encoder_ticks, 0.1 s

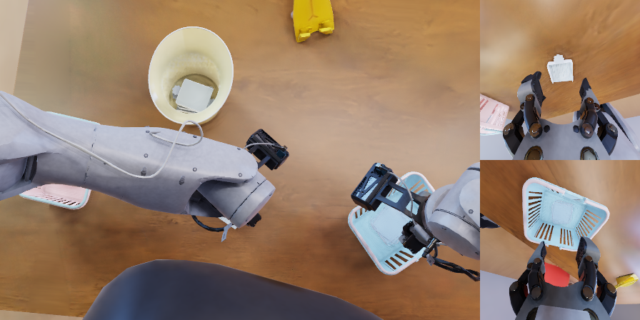R joints 6 -34 -25 -109 -18 -12 66, 344 -244 126, 0 0 -100, 94 -34 0, 61. L joints 21 -68 13 -94 2 50 -55, 293 53 43, 0 -1 -100, -41 -91 0, 69. Camera 195 12 1055, 17 6 -98, 30 -95 0
2114,1660,1764,811,1843,1917,2796,61,2282,1271,2191,975,2073,2616,1426,69

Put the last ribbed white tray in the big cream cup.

2114,1660,1764,811,1843,1917,2796,61,2305,1258,2198,1011,2079,2598,1444,70
